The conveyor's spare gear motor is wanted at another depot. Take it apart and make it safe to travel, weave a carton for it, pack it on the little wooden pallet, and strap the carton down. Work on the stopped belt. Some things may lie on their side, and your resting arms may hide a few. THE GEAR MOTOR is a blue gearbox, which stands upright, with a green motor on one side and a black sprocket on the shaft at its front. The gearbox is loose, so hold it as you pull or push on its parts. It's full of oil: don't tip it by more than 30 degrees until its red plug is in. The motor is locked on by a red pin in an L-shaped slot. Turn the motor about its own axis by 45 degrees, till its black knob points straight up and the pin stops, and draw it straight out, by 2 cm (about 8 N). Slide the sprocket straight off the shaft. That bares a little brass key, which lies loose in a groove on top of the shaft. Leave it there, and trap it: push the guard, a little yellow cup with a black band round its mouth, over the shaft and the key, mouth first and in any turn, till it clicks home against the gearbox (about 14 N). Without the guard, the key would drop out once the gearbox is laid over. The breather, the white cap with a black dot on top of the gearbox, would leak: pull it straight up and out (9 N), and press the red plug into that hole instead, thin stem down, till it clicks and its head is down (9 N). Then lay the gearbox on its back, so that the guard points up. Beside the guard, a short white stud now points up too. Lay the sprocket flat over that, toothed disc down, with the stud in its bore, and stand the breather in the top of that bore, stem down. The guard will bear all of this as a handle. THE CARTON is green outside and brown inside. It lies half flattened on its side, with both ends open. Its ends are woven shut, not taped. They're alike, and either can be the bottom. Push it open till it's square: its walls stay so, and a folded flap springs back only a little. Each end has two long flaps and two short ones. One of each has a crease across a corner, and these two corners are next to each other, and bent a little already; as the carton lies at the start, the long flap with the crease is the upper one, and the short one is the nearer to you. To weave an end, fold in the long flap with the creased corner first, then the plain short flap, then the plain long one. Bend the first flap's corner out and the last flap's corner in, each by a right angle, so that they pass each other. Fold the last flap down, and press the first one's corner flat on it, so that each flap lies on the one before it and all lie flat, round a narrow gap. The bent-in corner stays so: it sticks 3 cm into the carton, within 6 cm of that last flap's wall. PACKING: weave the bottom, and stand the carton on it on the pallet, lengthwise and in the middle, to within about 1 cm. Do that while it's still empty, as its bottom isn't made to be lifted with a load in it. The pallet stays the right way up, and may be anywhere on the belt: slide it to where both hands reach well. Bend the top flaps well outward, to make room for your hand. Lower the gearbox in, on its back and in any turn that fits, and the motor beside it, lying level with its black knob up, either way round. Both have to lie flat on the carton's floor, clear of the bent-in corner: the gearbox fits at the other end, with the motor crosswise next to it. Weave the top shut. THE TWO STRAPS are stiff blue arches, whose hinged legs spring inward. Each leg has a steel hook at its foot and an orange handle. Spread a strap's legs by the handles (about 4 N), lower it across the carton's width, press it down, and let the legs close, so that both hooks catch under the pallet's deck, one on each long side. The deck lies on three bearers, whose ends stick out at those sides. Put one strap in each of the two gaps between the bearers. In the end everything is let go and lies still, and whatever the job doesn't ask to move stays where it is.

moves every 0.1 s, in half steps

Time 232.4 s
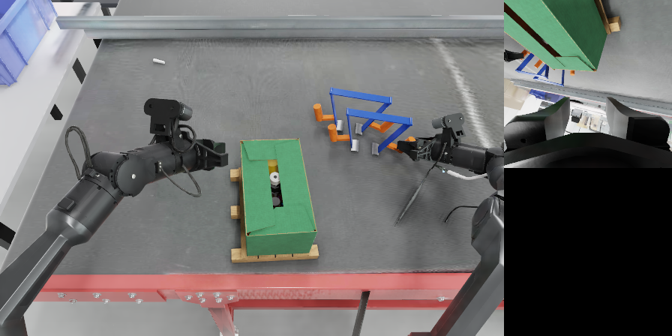C555 R606677394451554568413473458034 L482628351547557567412528538043

R500500506502500494494
R500500506
R500500504
R500498504
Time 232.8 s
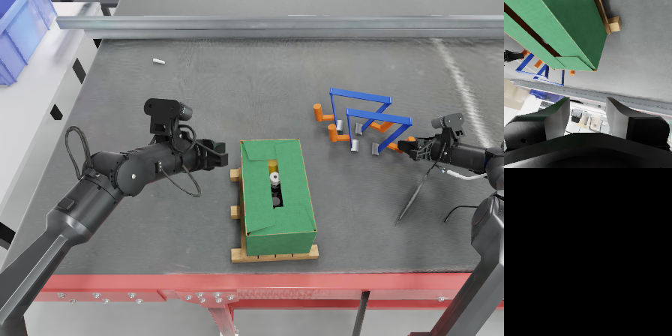C555 R606677394451554569413474458030 L482628351547557567412528538043

R500498504502500496470
R500498502500500498470
R500498500500500498479
R500498500500500498479
R502498500500500498479
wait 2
R501480492
